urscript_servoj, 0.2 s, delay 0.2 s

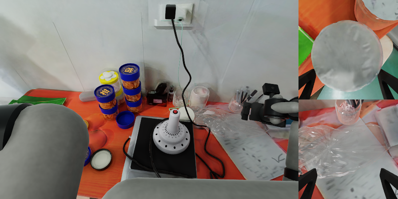R joints 16 16 30 -139 42 89 20, 450 -353 161, 56 -16 -81, -26 -97 1, 89. L joints -9 99 -59 -68 45 -34 -41, 219 582 76, 28 -27 -92, -72 -70 -1, 89. Torso joints 649. Base. Camera 67 57 644, 70 3 -72, 3 -100 -2
servoj([0.2732, 0.2811, 0.5280, -2.4267, 0.7375, 1.5563, 0.3427]) # right
rq_move(2) # right
servoj([-0.1585, 1.7193, -1.0367, -1.1918, 0.7818, -0.5980, -0.7105]) # left
rq_move(2) # left
set_torso([0.649])
set_base([0.000, 0.000, 0.0000])

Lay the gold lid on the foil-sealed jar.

servoj([-0.2836, 1.8361, -1.0582, -1.3678, 0.7930, -0.4691, -0.7407]) # left
rq_move(0) # left
set_base([0.000, 0.000, 0.0016])
